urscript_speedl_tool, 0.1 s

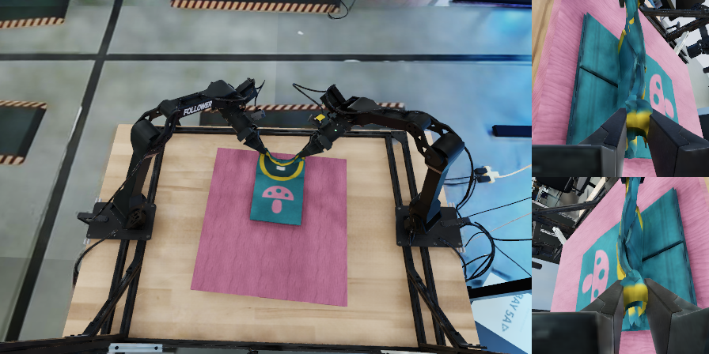R 120 868 488, -78 43 -46, 5 78 63, 12. L -5 870 503, 65 43 -63, -9 -78 -62, 12. Camera 1034, 0 90 43, 100 0 0

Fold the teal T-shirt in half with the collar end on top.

speedl(in_tool([-0.004, 0.028, 0.003, 0.10, -0.01, 0.10]), a=5) # right
rq_move(255) # right
speedl(in_tool([0.000, -0.027, 0.000, -0.08, 0.02, -0.08]), a=5) # left
rq_move(255) # left
